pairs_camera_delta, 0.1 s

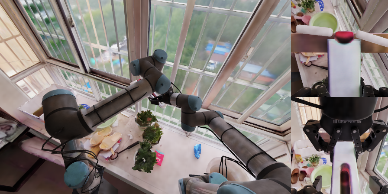R 54 -12 836, -63 -14 76, 70 -51 49, 88. L 8 -50 863, -21 51 83, 70 -51 49, 52. Camera 1431, 3 -67 -74

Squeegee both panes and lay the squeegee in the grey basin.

R: position x=-3 y=+1 z=+3 rotation rx=+0.0 ry=-0.1 rz=+0.0 | L: rotation rx=+0.0 ry=+0.0 rz=+0.1 grip=-41
